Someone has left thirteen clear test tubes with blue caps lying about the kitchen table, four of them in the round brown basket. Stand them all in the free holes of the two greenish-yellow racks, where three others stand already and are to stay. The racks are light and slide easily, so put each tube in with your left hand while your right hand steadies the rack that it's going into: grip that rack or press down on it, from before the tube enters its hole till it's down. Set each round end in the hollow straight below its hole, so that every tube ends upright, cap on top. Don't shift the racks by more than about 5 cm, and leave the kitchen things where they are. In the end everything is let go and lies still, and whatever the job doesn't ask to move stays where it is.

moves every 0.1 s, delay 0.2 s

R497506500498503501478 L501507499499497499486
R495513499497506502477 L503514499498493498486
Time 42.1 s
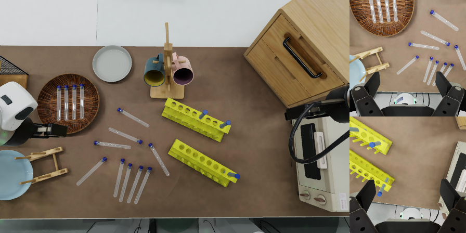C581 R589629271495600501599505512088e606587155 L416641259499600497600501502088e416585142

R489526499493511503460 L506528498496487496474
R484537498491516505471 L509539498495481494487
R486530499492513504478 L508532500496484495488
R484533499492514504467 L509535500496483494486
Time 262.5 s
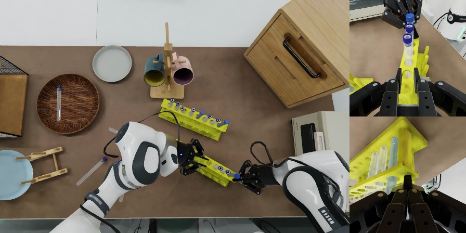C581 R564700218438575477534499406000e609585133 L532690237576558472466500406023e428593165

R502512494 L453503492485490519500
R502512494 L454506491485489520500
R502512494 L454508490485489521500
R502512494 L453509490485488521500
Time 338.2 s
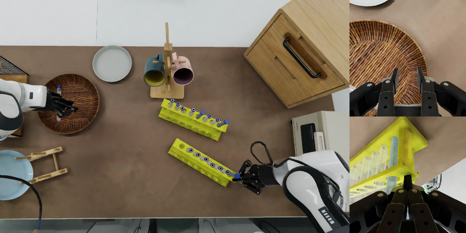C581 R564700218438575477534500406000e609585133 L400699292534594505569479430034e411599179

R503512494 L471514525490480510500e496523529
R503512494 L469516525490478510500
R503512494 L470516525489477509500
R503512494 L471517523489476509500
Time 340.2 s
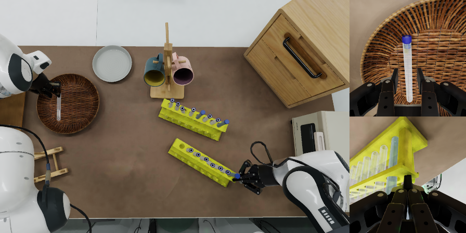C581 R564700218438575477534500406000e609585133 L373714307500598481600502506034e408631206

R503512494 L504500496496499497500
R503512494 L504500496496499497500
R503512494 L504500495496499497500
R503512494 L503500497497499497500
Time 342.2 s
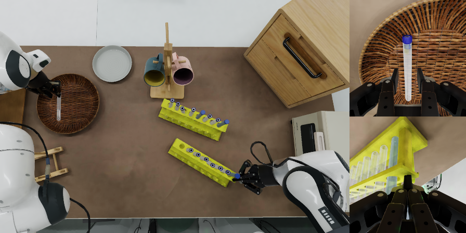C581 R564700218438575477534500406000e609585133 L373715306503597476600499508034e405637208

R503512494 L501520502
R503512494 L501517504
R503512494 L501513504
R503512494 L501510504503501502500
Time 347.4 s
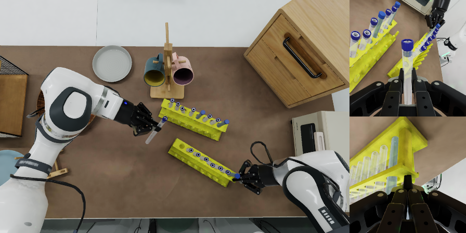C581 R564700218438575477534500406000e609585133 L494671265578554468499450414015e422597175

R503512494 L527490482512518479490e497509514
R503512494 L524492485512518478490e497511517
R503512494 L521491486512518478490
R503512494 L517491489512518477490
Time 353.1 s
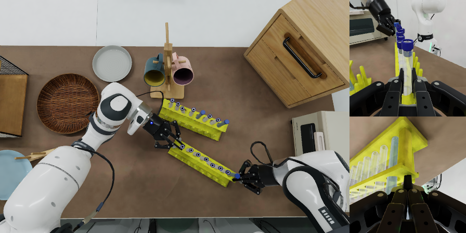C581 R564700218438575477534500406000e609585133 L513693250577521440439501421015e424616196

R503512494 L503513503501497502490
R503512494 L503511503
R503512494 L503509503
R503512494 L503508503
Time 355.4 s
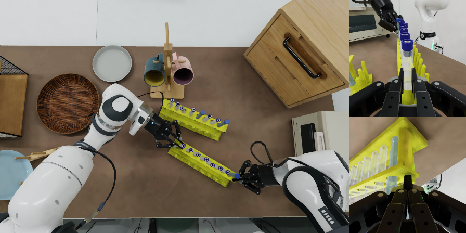C581 R564700218438575478534500406000e609585133 L514696251578522442440500420015e425617197

R503512494 L496499502501500500508
R503512494 L494492501
R503512494 L491483504
R503512494 L488478506
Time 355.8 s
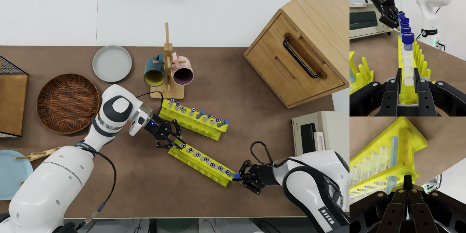C581 R564700218438575478534500406000e609585133 L514698252579524444442501419023e425616196

R503512494 L486474507
R503512494 L484471507498502498500
R503512494 L482467507497503498500
R503512494 L479464508496503498500
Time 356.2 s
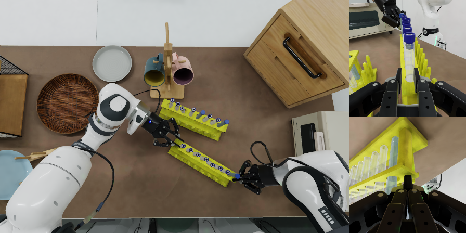C581 R564700218438575478534500406000e609585133 L512696254580525445443502418023e424616196

R501506497 L479461508496504499500
R500500500500500500500 L479460507495504499500
R505489502 L482459504495504500500
R510477503 L484460502495504500500
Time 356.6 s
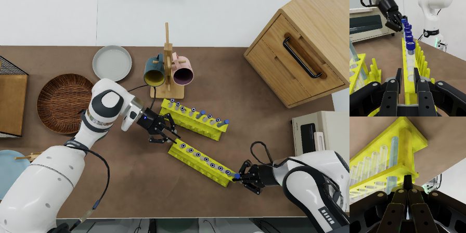C581 R564700218438575478534500406000e609585133 L508690258581525446444504417023e423615195

R516468506 L487463499496504500500
R522463505 L489467497496504500500
R524463502 L490471496496504500500
R521471499 L491476495495504500500
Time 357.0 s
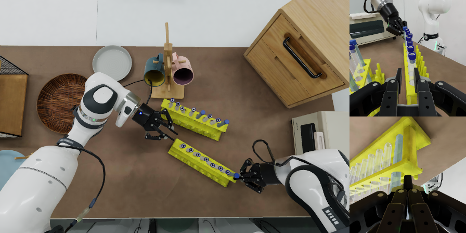C581 R565695221437575479534501406000e609585132 L506683260581525446444504417023e421613194

R517474496 L491478495495504500515
R514477495 L491479494495504500515
R513478494 L492479495495504500514
R512479494 L492479495496504499500
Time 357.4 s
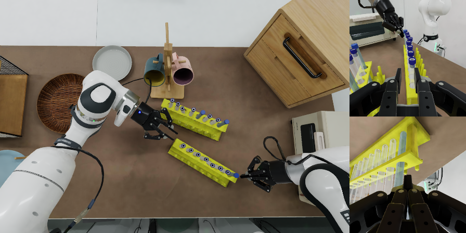C581 R569689223437574479533502406000e610585130 L505681260581525446444504417038e421612193

R512481494 L492479495496504499500
R511484493 L492481495496504499500
R511484493 L492481495495504499513
R510483493 L492480495495504499513
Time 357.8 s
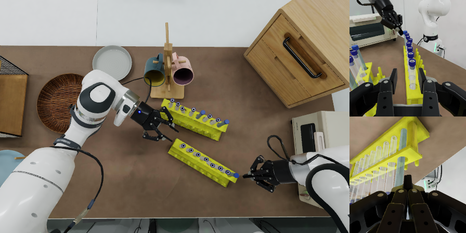C581 R570686223437574479533502406000e610585129 L505680260580525446444504418038e421612193

R510483492 L492480495495504500512
R509485492 L492481495495504500500
R509487492 L492481495495504500500
R509489492 L492482495496504499500
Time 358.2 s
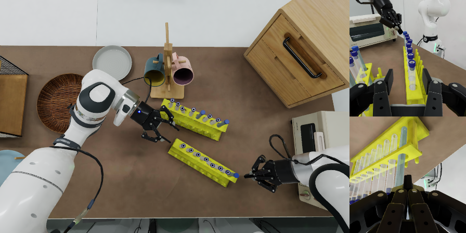C581 R570684224436574479533502406000e610585129 L505679260580525446443503418051e421612193

R509490492 L492483495496504499500
R509491492 L492483494496504499500
R509491492 L493486495496503500500
R508491494 L495491496497503500500
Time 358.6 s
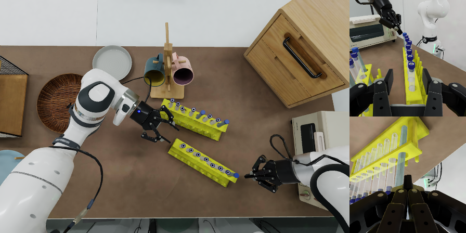C581 R571684223437574479534501406000e610585128 L504677260580524445443503418051e421612193

R505494496 L498496497
R502497497 L500499498
L502501499
L502502500
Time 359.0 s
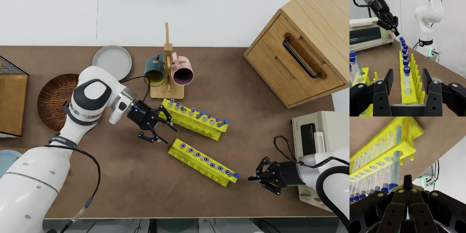C581 R573681222438575478534500406000e610585126 L503674259578523442441500419051e420612193

R499502500 L501503501
R499502500 L500503502
R499502500 L500503502
R499502500 L500502502
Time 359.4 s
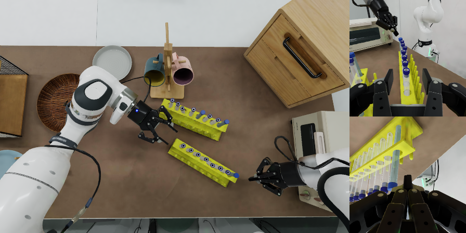C581 R573681222438575478534500406000e610585126 L503674258578522442440500420051e420612193

R499502500
R499502500
R499502500
hold
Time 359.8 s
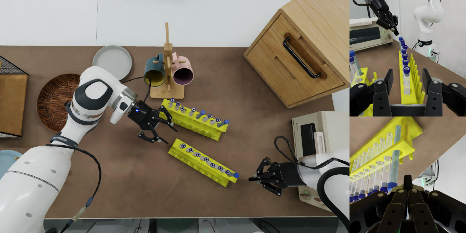C581 R573681221438575478534500406000e610585126 L503675259578522442440500420051e420613194

hold
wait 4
R499500501501500500540
R499500501501500500540
R499500501501500500540
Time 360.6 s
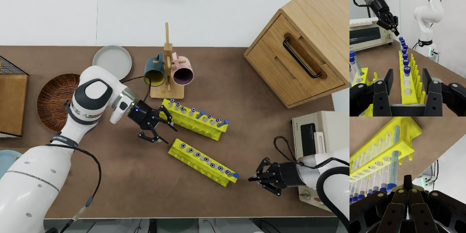C581 R573681221438575477534499406001e610585126 L503674259578522442440500420051e420613194

R499500501501500500537
R499500501501500500525
R500500502501500500513
hold
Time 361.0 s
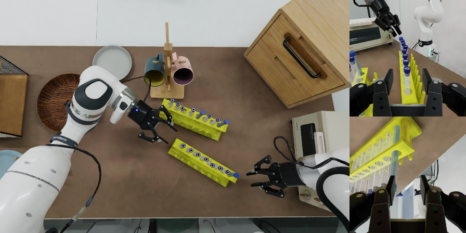C581 R573681221438575477534499406050e610585126 L503674259578522442440500420051e420613194

hold
hold
hold
hold
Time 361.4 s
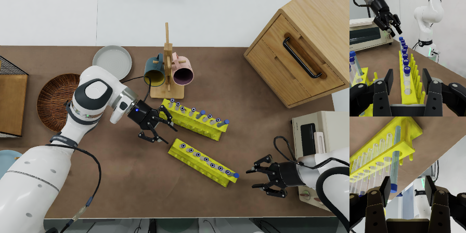C581 R573681222438575478534500406051e610585126 L503674259578522442440500420051e420613194

hold
hold
hold
hold
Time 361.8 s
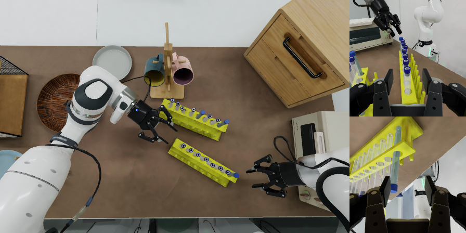C581 R573681222438575478534500406051e610585126 L503674259578522442440500420051e420613194

hold
hold
hold
hold
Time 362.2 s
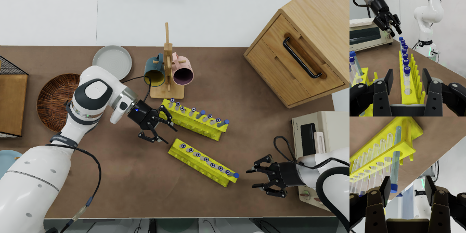C581 R573681222438575478534500406051e610585126 L503674259578522442440500420051e420613194

hold
hold
hold
hold
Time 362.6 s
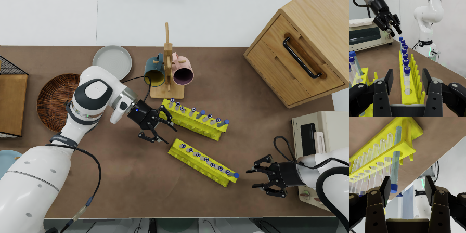C581 R573681222438575478534500406051e610585126 L503674259578522442440500420051e420613194

done
